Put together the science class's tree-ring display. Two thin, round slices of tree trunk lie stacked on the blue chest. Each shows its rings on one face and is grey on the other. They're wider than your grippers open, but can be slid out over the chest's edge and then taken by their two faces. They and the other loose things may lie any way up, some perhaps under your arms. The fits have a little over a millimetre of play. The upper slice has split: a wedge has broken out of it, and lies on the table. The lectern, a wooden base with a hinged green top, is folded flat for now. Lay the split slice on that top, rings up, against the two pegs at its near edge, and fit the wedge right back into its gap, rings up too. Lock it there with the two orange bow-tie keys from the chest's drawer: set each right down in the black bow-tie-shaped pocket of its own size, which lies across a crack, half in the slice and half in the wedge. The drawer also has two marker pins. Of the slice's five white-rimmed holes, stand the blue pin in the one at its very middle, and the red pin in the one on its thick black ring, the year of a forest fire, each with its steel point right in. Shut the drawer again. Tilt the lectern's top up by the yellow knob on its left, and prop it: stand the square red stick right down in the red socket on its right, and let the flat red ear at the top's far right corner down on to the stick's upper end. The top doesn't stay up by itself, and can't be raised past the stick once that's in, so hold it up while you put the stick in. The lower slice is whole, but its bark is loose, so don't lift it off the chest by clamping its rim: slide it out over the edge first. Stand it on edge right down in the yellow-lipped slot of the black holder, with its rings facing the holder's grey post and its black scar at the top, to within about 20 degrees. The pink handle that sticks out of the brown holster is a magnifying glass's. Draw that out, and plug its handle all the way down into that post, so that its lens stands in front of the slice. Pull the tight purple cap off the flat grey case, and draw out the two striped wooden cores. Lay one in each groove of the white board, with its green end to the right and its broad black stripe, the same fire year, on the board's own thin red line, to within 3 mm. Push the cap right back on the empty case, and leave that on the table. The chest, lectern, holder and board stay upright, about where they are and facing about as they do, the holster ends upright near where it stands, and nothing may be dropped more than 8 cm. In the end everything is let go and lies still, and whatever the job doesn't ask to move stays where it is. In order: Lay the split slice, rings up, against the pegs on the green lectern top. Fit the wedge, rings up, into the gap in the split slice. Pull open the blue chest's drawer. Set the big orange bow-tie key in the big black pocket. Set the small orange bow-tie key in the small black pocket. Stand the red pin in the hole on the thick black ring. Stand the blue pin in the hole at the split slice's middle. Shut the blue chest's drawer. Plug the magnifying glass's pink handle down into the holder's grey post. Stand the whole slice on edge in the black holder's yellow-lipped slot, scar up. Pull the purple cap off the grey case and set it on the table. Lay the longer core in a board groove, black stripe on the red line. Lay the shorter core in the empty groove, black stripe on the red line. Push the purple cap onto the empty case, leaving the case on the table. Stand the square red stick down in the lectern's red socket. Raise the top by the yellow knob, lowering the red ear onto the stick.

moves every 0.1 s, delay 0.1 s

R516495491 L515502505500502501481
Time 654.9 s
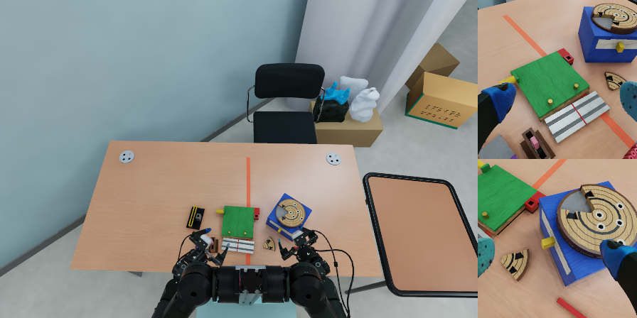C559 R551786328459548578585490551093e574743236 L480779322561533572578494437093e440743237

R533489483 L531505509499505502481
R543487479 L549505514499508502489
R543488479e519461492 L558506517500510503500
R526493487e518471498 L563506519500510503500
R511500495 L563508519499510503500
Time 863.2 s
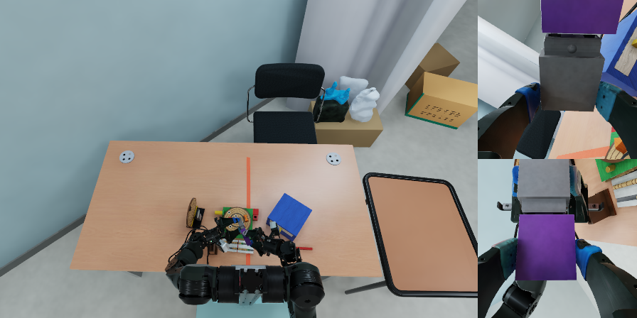C559 R504780322421547539532586461045e552761249 L502787338592478532534586461046e445760284

hold
R500499502501501501490
R501499504
R499500506
R498502506e492503505
R498501505e492502503
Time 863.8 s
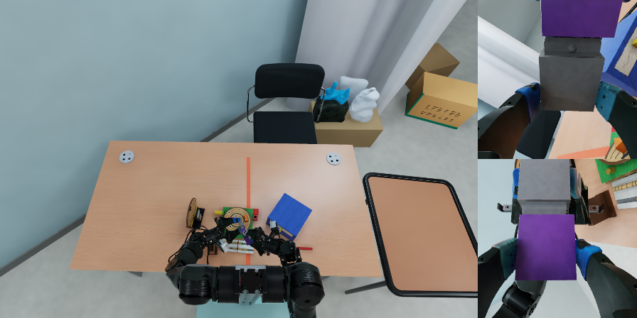C559 R504780323421547539532587462045e552761249 L502787338592478532534586461046e445760284

R499500503
hold
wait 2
R500501504
R499503506
R499503506
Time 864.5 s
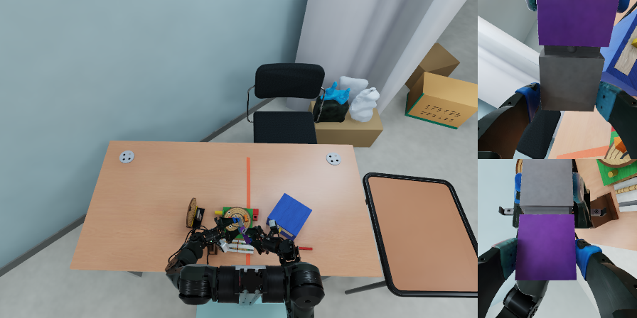C559 R504781324421546539532587462045e550762251 L502787338592479532533586461046e445760284

R498503506
R498503508 L501499498
R499503507 L501499498
R500502504
R500502502 L501499498
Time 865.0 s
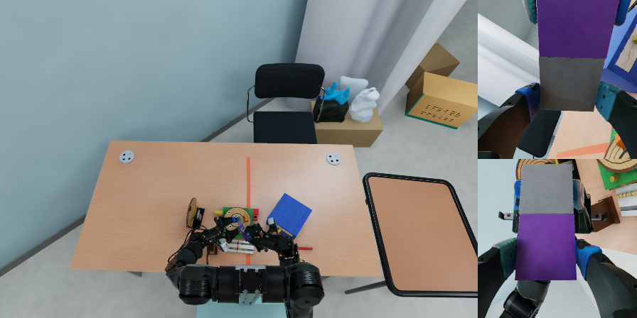C559 R503782326420546539531587462045e550763253 L502787339592479534534586461046e444760284

R501502502 L502499498
R501502502 L502499498
R501501502 L501499498
R501502502 L502499499
R501502502 L502499499
R501502501 L502499499
L502499498
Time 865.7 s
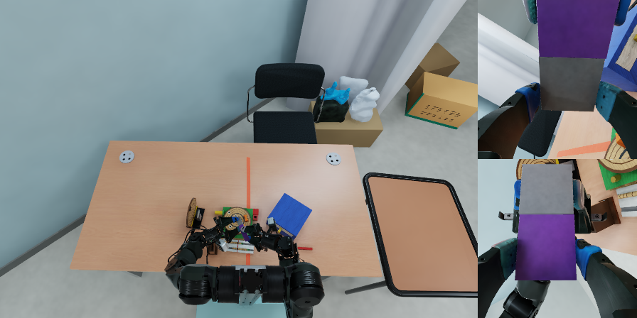C559 R503782327420546539531587462045e549763253 L501787339592479534534586461046e444760284

L502499498
L502499499
L502498499
L501499499
R501501501500501499514 L501499499
R501501501500501499512
R501501501501501499509
R498498497 L493507509498494503490
R498497498 L492506506498496503490
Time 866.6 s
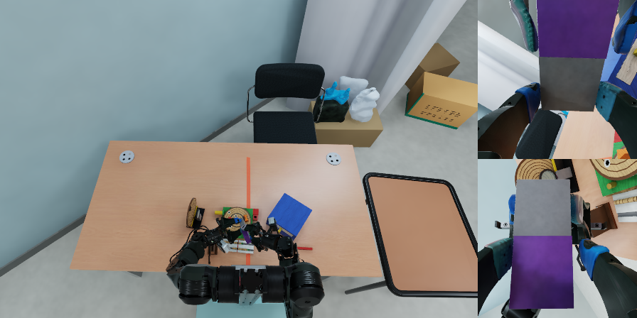C559 R503783328422547541532587462055e550763253 L504786337592476529535586462046e445760284

R499498499 L495504504499497502490
R512492492 L497502503
R525486486 L499501501
R537496484507492494468
R540507483513485489468
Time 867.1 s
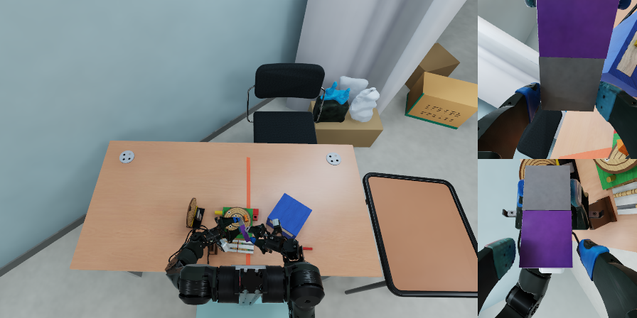C559 R509779324420546539533588465049e553762251 L503786338592478532534586462046e443759284

R540517485517481486481e525493497 L485505494497501509490
R537522486518479486500e521493500 L470509487493502518490
R536524488518478485500 L454513480490502527490
R537525487518478484500 L450513476489503530490
R536523488518478485500 L447514475489503531490
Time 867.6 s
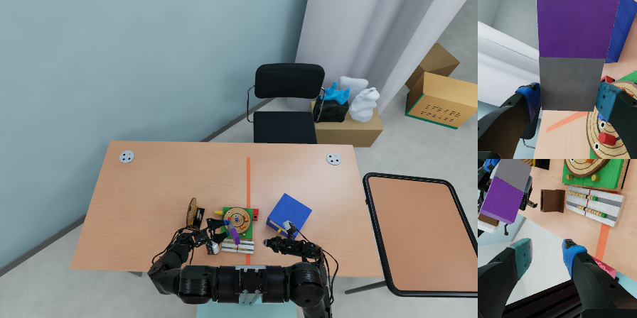C559 R527787317420554526558581512025e567757250 L488791334594509533508588453046e431750279

R536523487518478485500 L447514475489503531490
R536523490518478485500e530483505 L448516481488503531490
R535523493518478486500e552464513 L447518488489502531490
R535523498518477485500 L445523496489501532490
R536524498516475484500 L443525502489501532490
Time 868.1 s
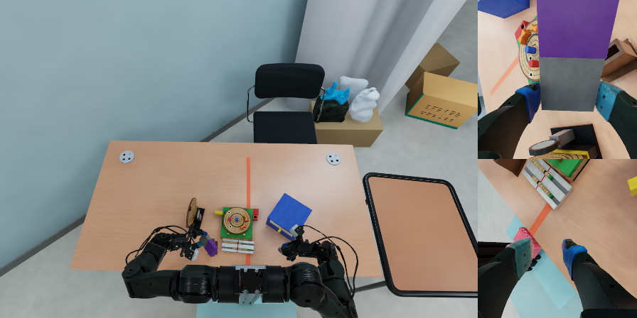C559 R544798314426565518561552560025e583747254 L459801324573565521460566436046e418731275

R539524501517474484500e536448555 L443528509490501532490
R543524505520474483500 L443530511490501532490
R546525508521473482500 L447530513490500530490
R541522511519477484500 L445530513489500531490
R535520514519478486500 L460530510492500522490
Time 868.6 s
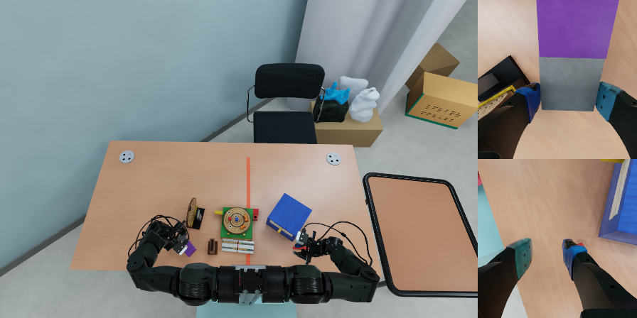C559 R561810316440579512534512593025e597731272 L430817328524597503432519430046e420734282

R532521513519479487500 L476529508496499513490
R523523510514486491500 L489522502498499506490
R514525506508491494500 L495515500
R505516502504496497500 L497506500
R503505501 L498502500
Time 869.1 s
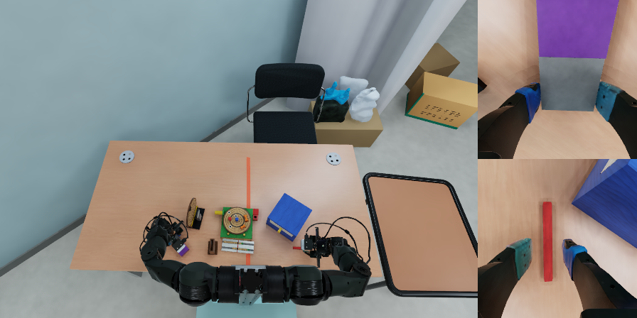C559 R572821321449585516506484599025e595736276 L421828330508600498431504428046e427742290

L499501500500501501514
L500501500500501501512
L500501500500501501509
hold
hold
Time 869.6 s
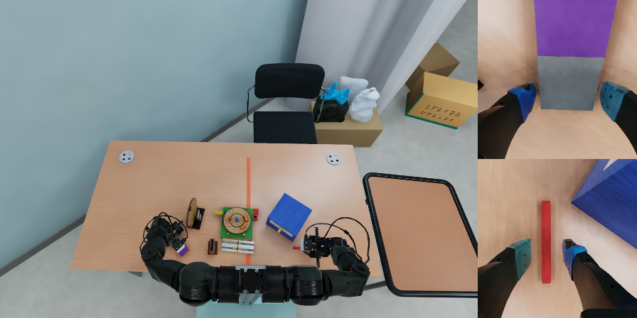C559 R572821321450585517506483598025e594737277 L421828330507600498430503428056e427741290

hold
L500484500500500500500
L499467501500499499500
Re501496505 L498474501
Re501497505 L500490503
L504499502
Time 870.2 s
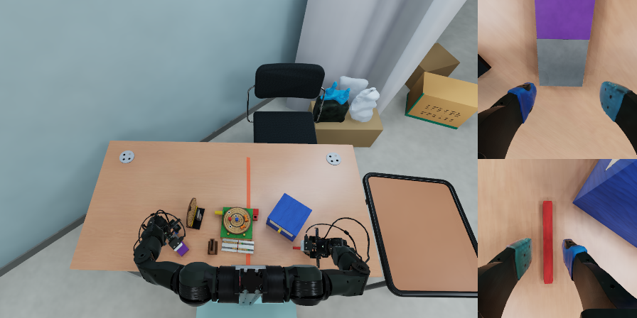C559 R572822320449585517506484598025e594736277 L419820330506600497430503428056e423737288

R500499502
hold
hold
hold
hold
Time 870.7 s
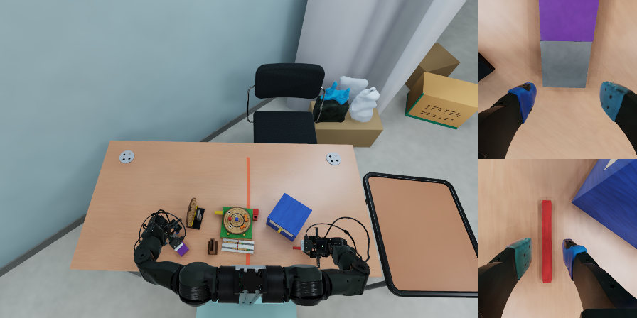C559 R573821321450585517505483598025e594736278 L420820330507600497430503428056e423737288

hold
hold
R499505500
R499509501
R498511501
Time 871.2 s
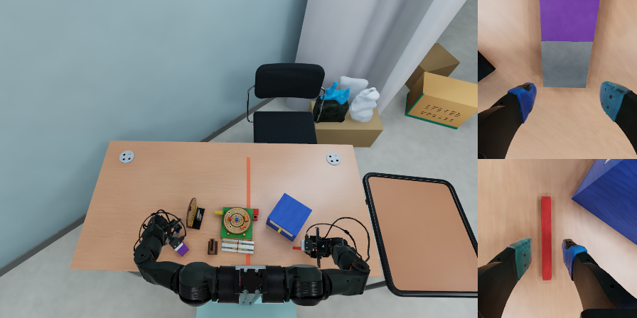C559 R574822321451585517506483598025e594736278 L420820330507600498430503428056e423737288

R496510500
R498509500
R498506500
R498505500
R497507500
